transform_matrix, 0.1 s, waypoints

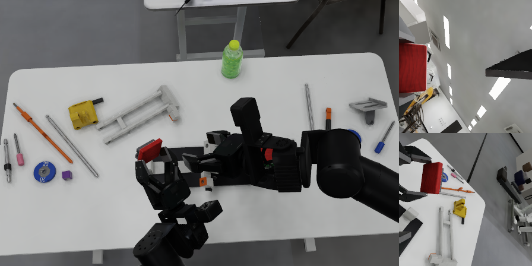R 438 14 300, 39 75 -53, 67 -63 -40, 81. L 441 116 251, 80 35 48, 57 -67 -47, 64. Camera 154 25 1107, 37 -2 -93, -6 -100 0
right matrix: 0.634 0.666 0.393 0.438 0.201 -0.632 0.748 0.014 0.747 -0.396 -0.535 0.300; gripper: 0.081
left matrix: -0.160 0.572 0.805 0.441 -0.651 -0.674 0.349 0.116 0.742 -0.468 0.480 0.251; gripper: 0.064

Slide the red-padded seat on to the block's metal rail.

right matrix: 0.666 0.599 0.443 0.440 0.091 -0.656 0.749 0.057 0.740 -0.459 -0.492 0.304; gripper: 0.082
left matrix: -0.203 0.588 0.783 0.443 -0.683 -0.658 0.318 0.095 0.702 -0.470 0.535 0.260; gripper: 0.023
